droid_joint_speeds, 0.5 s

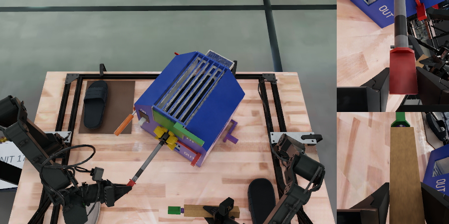R joints 58 125 89 -62 59 43, -239 -124 99, 53 68 -50, 70 -2 71, 28. L joints -52 83 42 -3 -58 -106, -169 143 159, 23 -90 -38, -31 -44 84, 26. Camera -299 -2 1020, 43 1 -90, 1 -100 -1

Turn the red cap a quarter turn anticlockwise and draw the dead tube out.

[0.00, 0.00, 0.00, 0.00, 0.00, 0.00, 0.85, -0.10, 0.08, 0.17, -0.35, -0.05, -0.19, 0.85]
